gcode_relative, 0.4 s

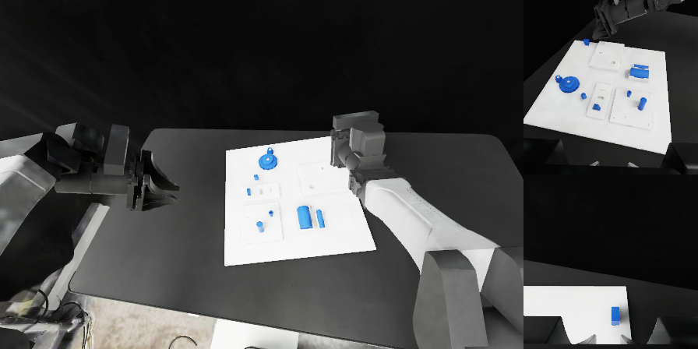R 620 -142 64, 88 19 -43, 21 -98 -1, 26. L 389 243 177, 30 -78 -56, -93 -37 2, 31. Camera 188 -39 598, 53 17 -83, 13 -98 -12

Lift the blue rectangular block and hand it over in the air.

T1 G91 G1 X7.7 Y-1.2 Z-8.5 A0.1 B-0.6 C0.0 S26.2
T2 G91 G1 X0.0 Y0.0 Z0.0 A0.0 B0.0 C0.0 S32.1
